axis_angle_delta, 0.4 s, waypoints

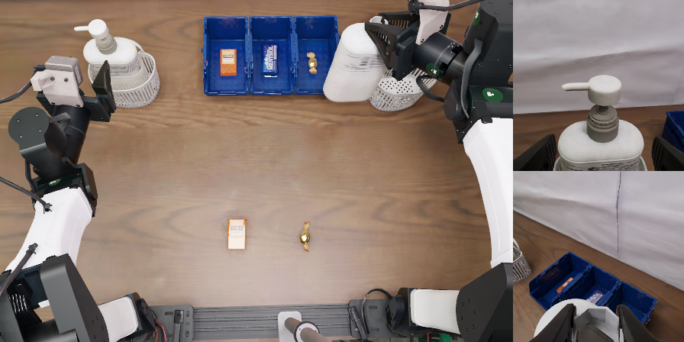R 450 -171 320, 73 61 -31, 62 -78 -8, 28. L 432 311 239, 99 -13 -9, -13 -99 2, 60. Camera 30 36 908, 29 -2 -96, -3 -100 1

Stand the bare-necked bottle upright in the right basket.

right position: 3.5 -13.1 1.1; rotation: -0.05 -0.68 0.73 6.4; gripper: 0.0
left position: 0.0 0.0 0.1; rotation: 0.54 -0.83 0.12 0.2; gripper: 6.0
